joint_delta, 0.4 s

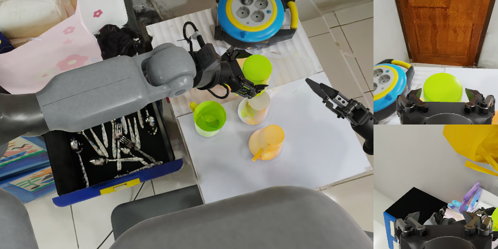R joints 16 -30 -95 111 124 -6 -74, 317 -342 309, 72 64 29, 48 -15 -87, 88. L joints -24 -78 72 -90 -81 25 3, 429 -288 165, 11 -80 -59, -99 -14 0, 89. Camera 105 -20 982, 28 -7 -96, -25 -97 0

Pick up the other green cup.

R500500500500500500500501 L469547484448480524503501
